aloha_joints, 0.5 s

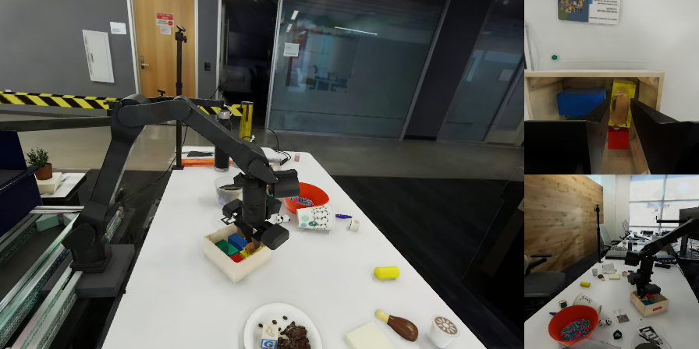R joints 2 113 78 -49 -5 -36, 382 25 53, 10 9 -99, 61 -79 -1, 24. Camera 276 -506 499, 18 89 -41, 98 -15 11
[0.027, 1.977, 1.368, -0.861, -0.089, -0.629, 0.27]

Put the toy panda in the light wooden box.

[0.130, 1.974, 1.606, -1.032, -0.072, -0.491, 0.45]
